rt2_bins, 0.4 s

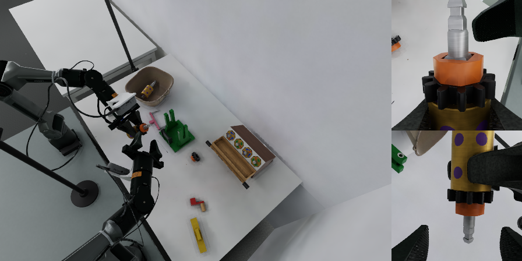R 256 -69 269, 55 82 -15, -47 45 76, 60. L 253 -1 234, 15 -76 -63, -82 -46 35, 40. Camera 187 -437 902, 30 41 -86, 80 -60 -1

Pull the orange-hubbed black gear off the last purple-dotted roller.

0 140 150 129 129 129 124 91 128 128 128 128 127 128 177
